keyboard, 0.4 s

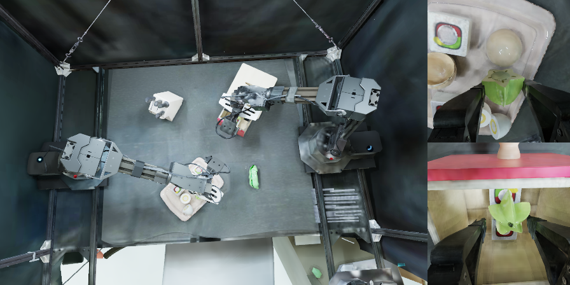R 98 980 364, 4 100 7, -88 0 47, 47. L -47 998 58, 0 100 0, 86 0 -52, 41. Camera 1030, 0 97 24, 100 0 0

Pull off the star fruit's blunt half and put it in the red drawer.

L> d1 z15
